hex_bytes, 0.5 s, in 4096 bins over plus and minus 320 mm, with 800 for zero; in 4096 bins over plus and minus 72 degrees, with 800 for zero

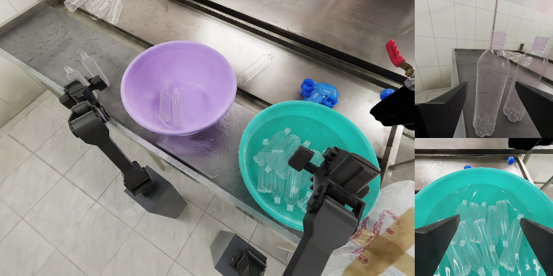R 343 550 168, 45 64 63, 81 0 -58, 86. L -559 703 577, -59 11 80, 80 -9 60, 70. Camera 840, 1 91 41, 100 -1 0

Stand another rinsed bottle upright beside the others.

80080080080080080000683A80F63B8286C071331A
